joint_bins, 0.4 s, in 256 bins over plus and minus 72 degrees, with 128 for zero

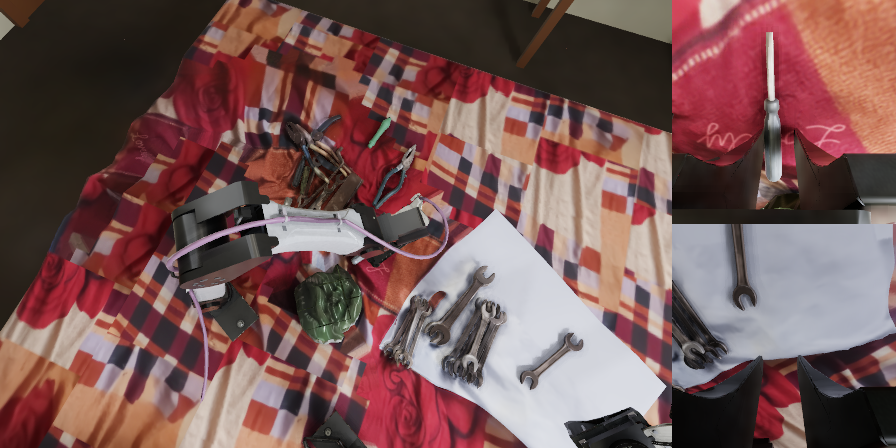R joints -31 101 85 -52 -9 -19, 336 -416 146, 40 -6 -91, -17 -98 -1, 32. L joints -28 110 65 -25 -7 -19, 339 60 12, 36 -5 -93, -14 -99 0, 27. Camera 155 4 756, 21 22 -95, 73 -68 0

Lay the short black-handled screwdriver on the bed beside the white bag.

128 128 128 128 128 128 94 128 126 133 121 128 128 83
